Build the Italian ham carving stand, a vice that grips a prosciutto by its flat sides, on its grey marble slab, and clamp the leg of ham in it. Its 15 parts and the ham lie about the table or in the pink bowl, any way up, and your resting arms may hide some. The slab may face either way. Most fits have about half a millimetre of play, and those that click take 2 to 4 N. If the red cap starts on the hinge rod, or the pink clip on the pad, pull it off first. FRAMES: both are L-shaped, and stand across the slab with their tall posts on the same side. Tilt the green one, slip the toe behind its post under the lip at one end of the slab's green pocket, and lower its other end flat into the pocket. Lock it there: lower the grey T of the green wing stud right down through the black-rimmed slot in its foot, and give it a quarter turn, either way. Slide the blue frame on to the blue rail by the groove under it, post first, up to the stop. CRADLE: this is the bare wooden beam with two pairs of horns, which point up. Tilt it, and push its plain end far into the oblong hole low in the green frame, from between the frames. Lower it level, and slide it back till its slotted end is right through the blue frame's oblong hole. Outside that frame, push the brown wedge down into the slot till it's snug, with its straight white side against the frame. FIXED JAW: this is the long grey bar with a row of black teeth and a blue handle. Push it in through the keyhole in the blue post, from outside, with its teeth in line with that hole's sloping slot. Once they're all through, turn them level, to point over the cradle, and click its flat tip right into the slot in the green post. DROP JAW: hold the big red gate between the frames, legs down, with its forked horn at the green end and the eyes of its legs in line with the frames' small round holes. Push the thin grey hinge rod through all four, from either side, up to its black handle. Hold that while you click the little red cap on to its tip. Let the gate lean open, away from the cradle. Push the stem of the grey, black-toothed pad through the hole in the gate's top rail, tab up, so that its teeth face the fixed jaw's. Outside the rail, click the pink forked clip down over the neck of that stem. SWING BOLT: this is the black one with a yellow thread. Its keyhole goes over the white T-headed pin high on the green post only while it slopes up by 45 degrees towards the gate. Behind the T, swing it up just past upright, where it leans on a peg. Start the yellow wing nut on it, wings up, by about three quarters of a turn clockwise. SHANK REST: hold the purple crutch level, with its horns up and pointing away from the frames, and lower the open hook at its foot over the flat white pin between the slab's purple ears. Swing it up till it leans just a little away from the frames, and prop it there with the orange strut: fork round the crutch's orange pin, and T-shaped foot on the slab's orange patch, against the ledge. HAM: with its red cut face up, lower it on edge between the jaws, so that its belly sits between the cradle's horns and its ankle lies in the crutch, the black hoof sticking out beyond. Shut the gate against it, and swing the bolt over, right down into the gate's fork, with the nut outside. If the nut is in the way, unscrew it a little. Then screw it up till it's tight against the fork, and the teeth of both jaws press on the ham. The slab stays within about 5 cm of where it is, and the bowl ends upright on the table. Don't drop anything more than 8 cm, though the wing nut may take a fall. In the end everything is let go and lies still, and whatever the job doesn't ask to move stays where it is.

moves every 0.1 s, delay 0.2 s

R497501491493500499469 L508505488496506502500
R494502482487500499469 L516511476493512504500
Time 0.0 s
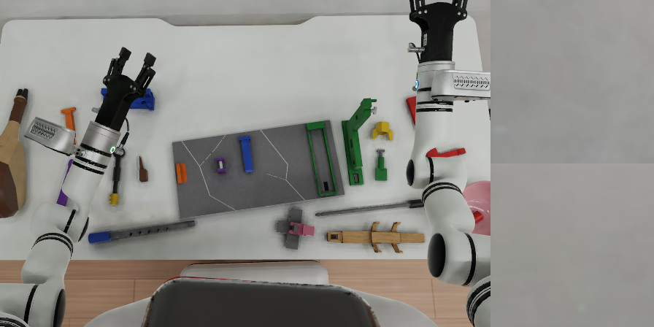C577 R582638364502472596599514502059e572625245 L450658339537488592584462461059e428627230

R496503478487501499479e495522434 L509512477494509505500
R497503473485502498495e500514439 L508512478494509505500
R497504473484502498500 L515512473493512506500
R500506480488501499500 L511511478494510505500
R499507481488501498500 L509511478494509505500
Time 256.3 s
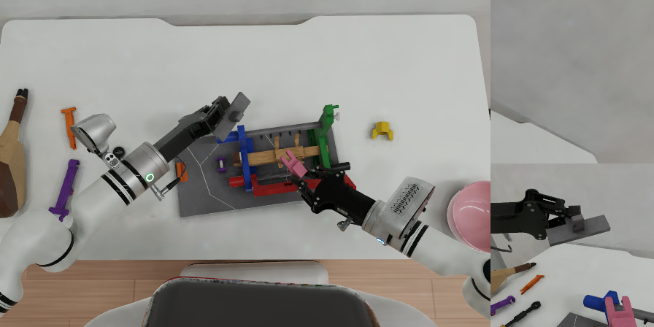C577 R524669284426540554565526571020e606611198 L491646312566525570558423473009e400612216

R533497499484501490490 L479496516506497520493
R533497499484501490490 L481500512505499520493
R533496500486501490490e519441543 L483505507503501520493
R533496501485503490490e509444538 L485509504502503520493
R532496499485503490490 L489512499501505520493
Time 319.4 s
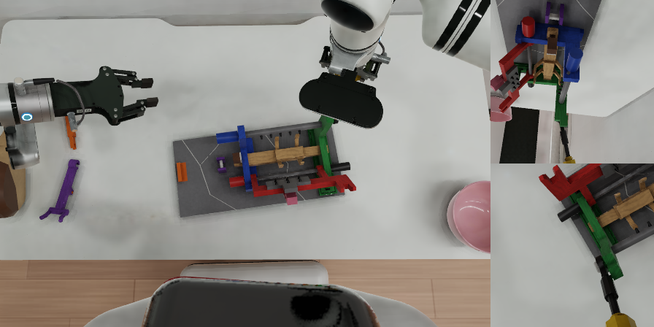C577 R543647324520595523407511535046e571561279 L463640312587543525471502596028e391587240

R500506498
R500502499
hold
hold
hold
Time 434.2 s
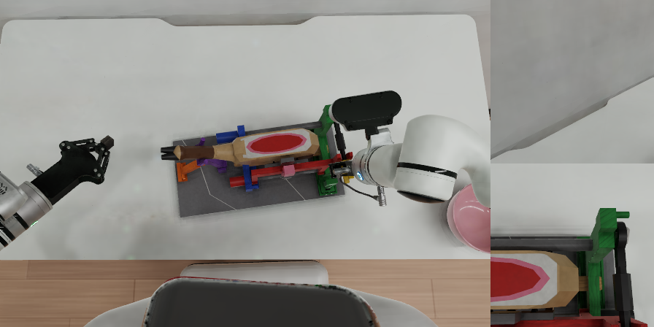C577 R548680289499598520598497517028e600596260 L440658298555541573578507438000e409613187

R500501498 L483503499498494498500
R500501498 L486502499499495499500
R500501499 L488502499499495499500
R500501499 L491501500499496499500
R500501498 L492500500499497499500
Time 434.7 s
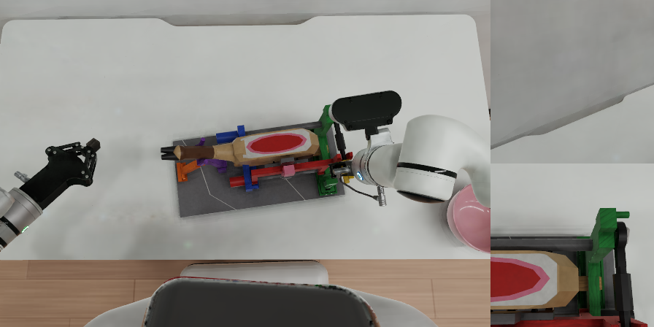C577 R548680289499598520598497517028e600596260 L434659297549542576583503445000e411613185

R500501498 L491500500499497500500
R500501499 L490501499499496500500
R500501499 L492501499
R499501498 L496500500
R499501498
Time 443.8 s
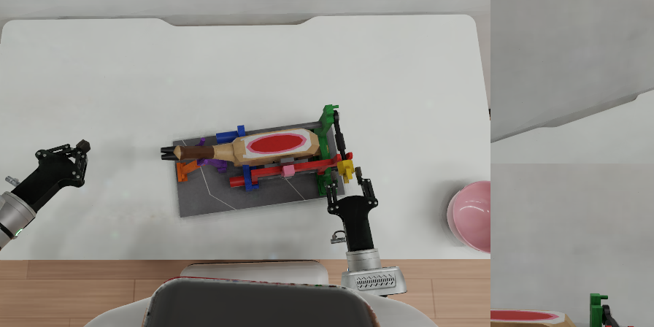C577 R547676287487502599599493513040e578627193 L429660297545543579587501450000e411612184

R501501506
R500501507e504502509
R500500506e504502509
R500499503
R502500500
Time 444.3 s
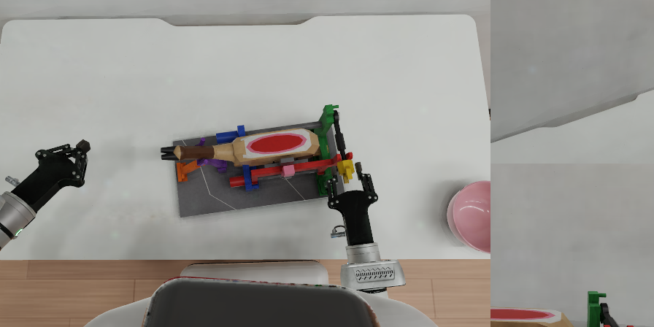C577 R548677290488502599599492513040e578628195 L429660297545543579587501450000e411612184

hold
hold
hold
R501501500500500500460
R501500500500500500460
R500500500500500500472
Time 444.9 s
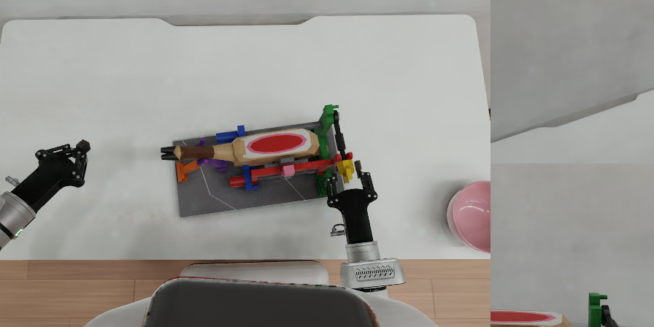C577 R548677290487502599599492513034e579628196 L429660297545543579587501450000e411612184

R500500500500500500473
R500500500500500500473
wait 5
R500501500501499508490
R500501500501499515490
R500501501501499517490
R500501501500499518490
R500502502499499517490
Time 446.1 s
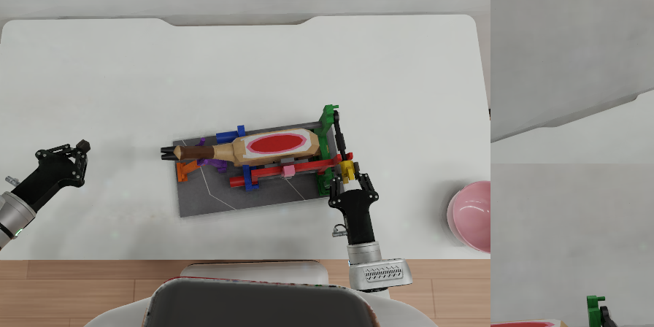C577 R548677290486499599599507514028e578629198 L429660297545543579587501450000e411612184

R500502501499500517490
R500502501499500518490
R499503501499499518490
R499503501498499517490
R499504501497499517490
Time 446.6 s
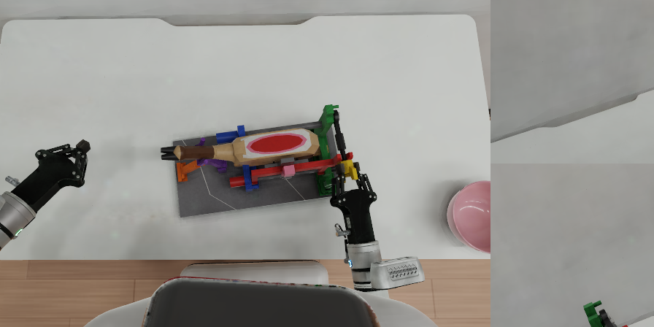C577 R548677290486495599591540515028e575631202 L429660297545543579587501450000e411612184

R500504501497499518490
R500504501497499518490
R499504501496499518490
R499504501496499517490
R500504501496499517490
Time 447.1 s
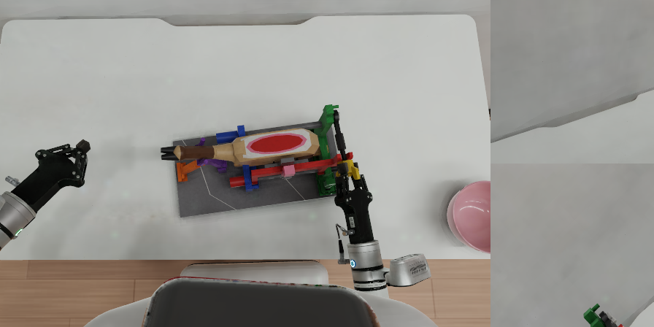C577 R549677290486494599572568514028e573631204 L429660297545543579587501450000e411612184

R500504501496499518490
R500504501497499518490
R499504501497499517490
R499504501496499517490
R500504501496499518490
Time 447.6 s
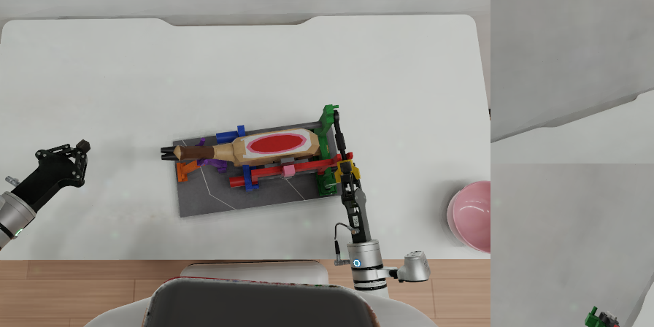C577 R549677290486494599546588512028e574631204 L429660297545543579587501450000e411612184

R500505501496499518490
R499504501497499517490
R499504501497499517490
R499504501496499518490e498500496
R499504501496499518490e499499496
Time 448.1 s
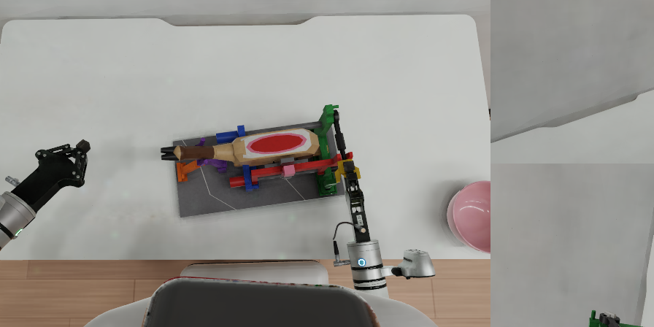C577 R549678291486495599514599507028e573632205 L429660297545543579587501450000e411612184

R499505500496499517490
R499504500496499517490
R499504501496499518490
R499504501498499510490
R499503501
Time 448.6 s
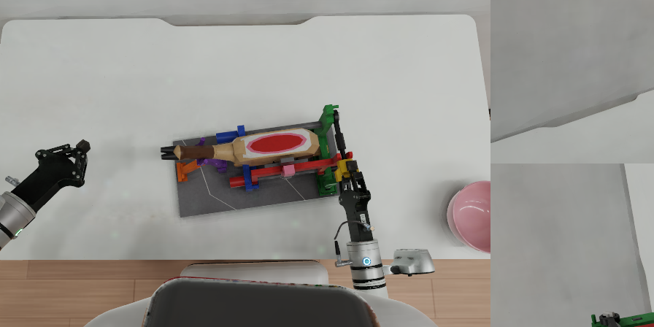C577 R549678291486495599480598502028e573631204 L429660297545543579587501450000e411612184

R499503501
R499503500
R499503500
R499503501
R499503501
R499503501
R499503500
R499503500
R499503501
R499503501
R499503500
R499503501498500508490
R499503501496499516490
R499504501496499518490
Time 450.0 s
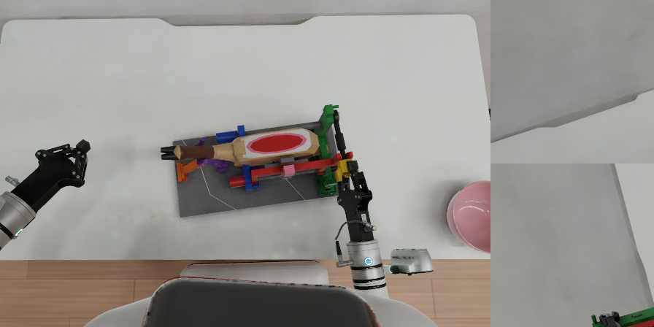C577 R549678291486495599473596501028e573632205 L429660297545543579587501450000e411612184

R498504500497499518490
R498503500497499517490
R499503500496499517490
R498504500496498518490
R498503500497498518490
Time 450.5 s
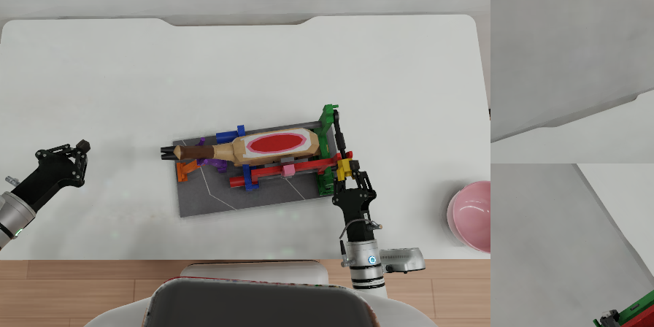C577 R549678291486495599444583496028e573632205 L429660297545543579587501450000e411612184

R498503501497499517490
R498503501497499518490
R498503500497499518490
R498503501497499517490e499500496
R498503501496499518490
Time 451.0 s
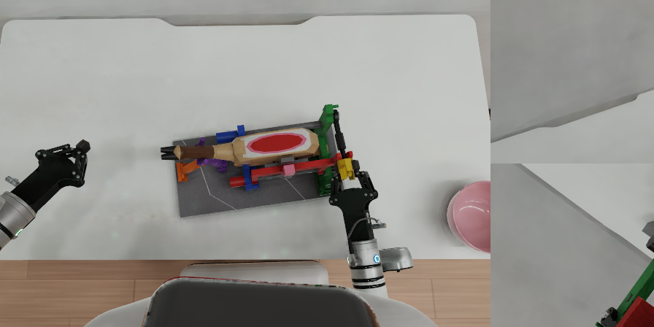C577 R548679291485495599420559491028e573632205 L429660297545543579587501450000e411612184

R498503500496499518490
R498503500497499518490
R498503500497499518490
R498502500497499517490
R498502500496498518490
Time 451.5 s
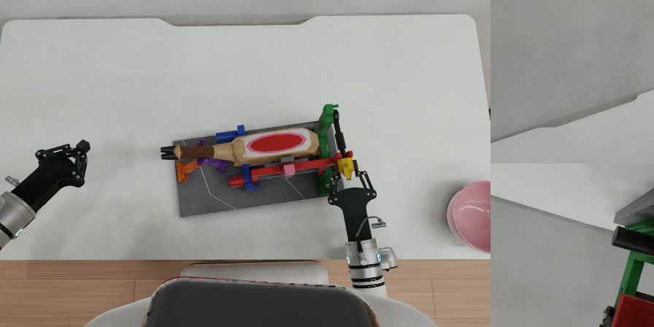C577 R548679291485495599405529487028e573632205 L429660297545543579587501450000e411612184

R498502500496498518490
R498503500497499518490
R498503500497499518490
R498502500497499517490
R498502500497499517490
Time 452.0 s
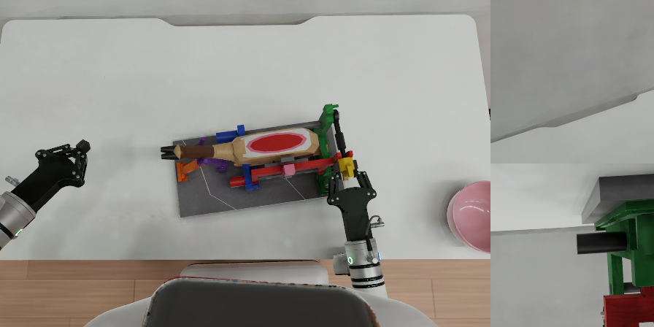C577 R548679291485495599401495485028e574632205 L429660297545543579587501450000e411612184

R498502500497498518490
R498503500497498518490
R498503500496499517490
R499503500497499510490e500499495
R499504500498499503490
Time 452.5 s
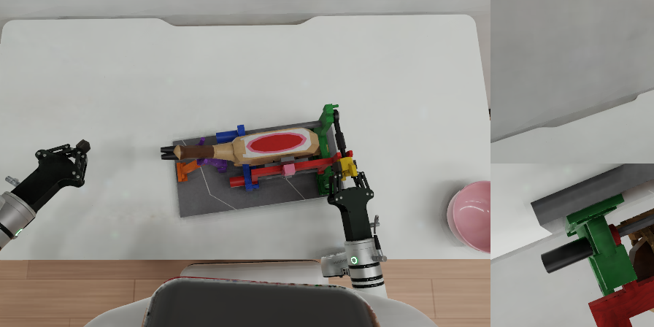C577 R547678291485494599409463484028e573632206 L429660297545543579587501450000e411612184

R499504500
R499504500
R499504500
R499504500
R499504500
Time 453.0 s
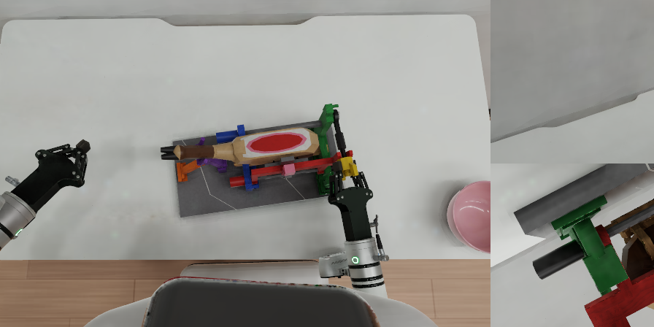C577 R547678291485495599411457484028e573631204 L429660297545543579587501450000e411612184

R499504500
R499504500
R499504500
R499504500
R499504500
R499504500
R499504500499500500514
R499504500499500500514
R499504500499500500511
R500497500
R500497500
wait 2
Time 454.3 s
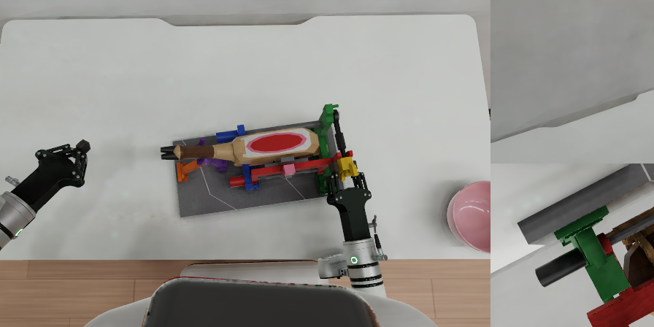C577 R547680291484496599411457484040e573632204 L429660297545543579587501450000e411612184

hold
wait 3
R504496487
R508492473
R512492464
R513492464
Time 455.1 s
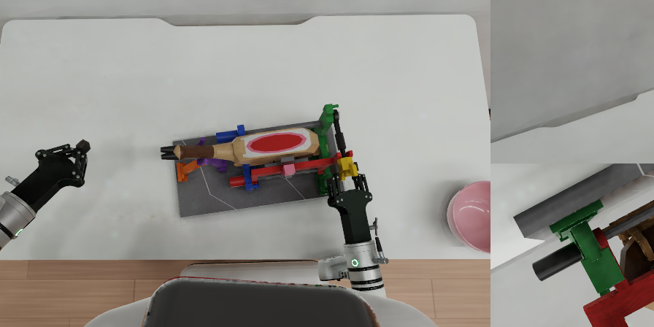C577 R547678289485495599411457484040e574631202 L429660297545543579587501450000e411612184

R507495478
R504495495492496499500
R501493506486493498500
R505492506482491497500e554457471
R505493505481491498500e543457477
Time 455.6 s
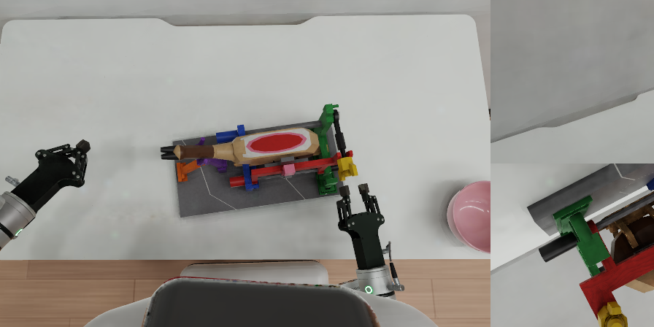C577 R550674280482502598411457484040e584624192 L429660297545543579587501450000e411612184

R505493505482492497500
R503494505482492497500
R503493506482492498500
R502493505482491498500
R502492505482491498500
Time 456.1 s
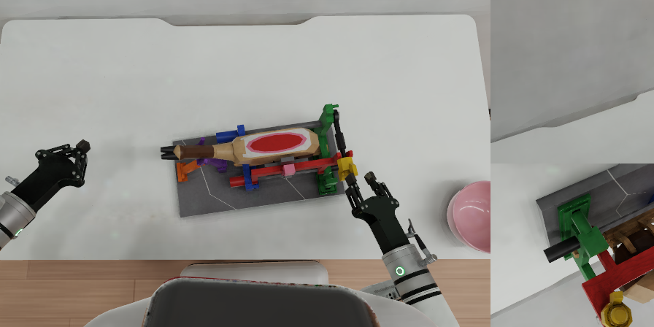C577 R552671284469532590411457485040e603606184 L429660297545543579587501450000e411612184

R501492504482492498500
R497491503481493500500e461530486
R502493503479492497500e489529517
R509494506479491493500
R505491508481490494500
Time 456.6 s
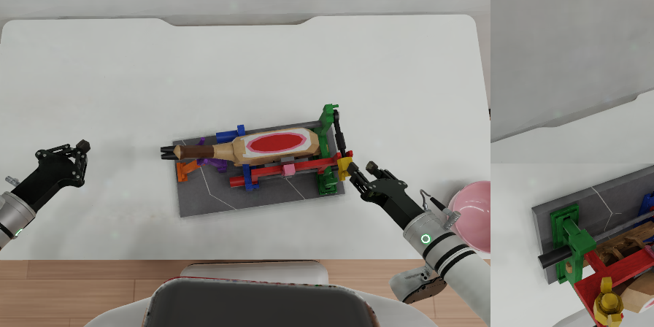C577 R552667287459557571412454486040e600605180 L429660297545543579587501450000e411612184

R501490508484488495500
R501490508484489496500
R503491509483490496500
R503490510484490496500
R504489510484491496500
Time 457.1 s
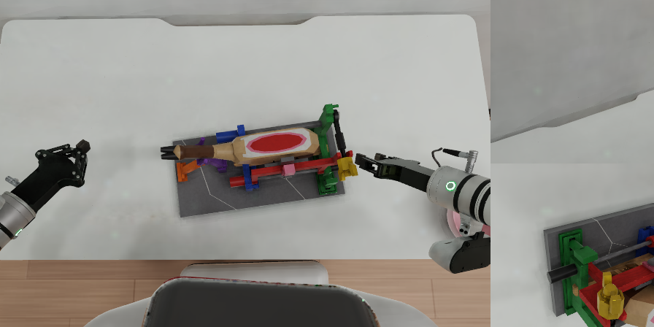C577 R554663290455579542411455488040e614605208 L429660297545543579587501450000e411612184

R503489510483492496500
R501493506490495498500
R500496503498498499500
R501501498
R501501499
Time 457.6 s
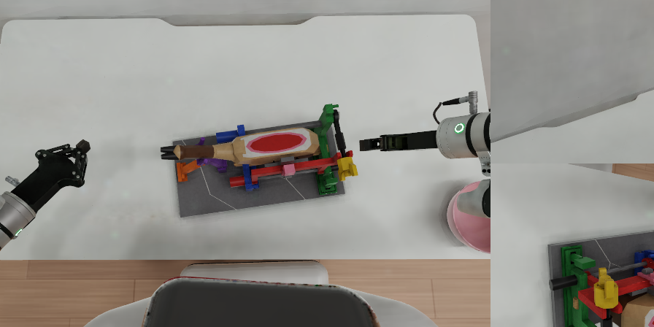C577 R555659295455588517411457487040e617596235 L429660297545543579587501450000e411612184

R502501499
R502500499
hold
hold
hold
hold
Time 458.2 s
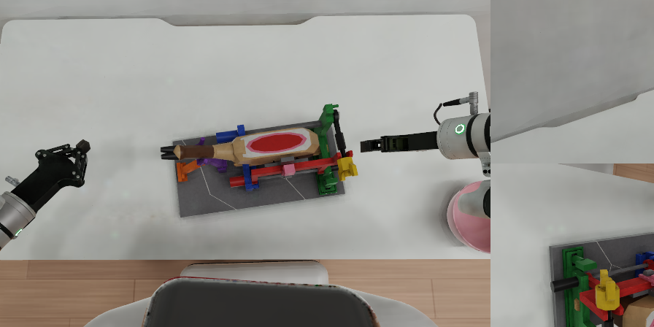C577 R556659294455588517411457487040e617596235 L429660297545543579587501450000e411612184

R495511494
R491522488500500499500
R488528485500500499500
R488525489501499499500
R491516493
R492513497
R492514499
